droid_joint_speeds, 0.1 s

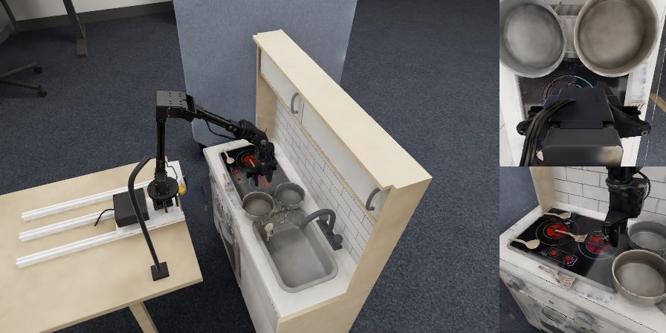R joints -8 10 24 -2 54 81, 299 -47 63, 1 -5 -100, -100 -4 -1, 39. Camera 11 -735 864, 24 67 -71, 94 -34 0

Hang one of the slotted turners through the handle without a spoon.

[0.00, 0.15, -0.12, 0.86, 0.14, -0.55, 0.28]
